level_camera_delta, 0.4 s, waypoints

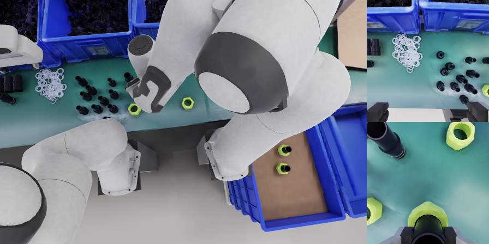R -118 766 327, 0 100 0, 82 0 57, 28. L -501 561 301, 0 100 0, 99 0 15, 78. Camera 865, 0 97 23, 100 0 0

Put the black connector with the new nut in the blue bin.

R514492502500500499491 L499500501
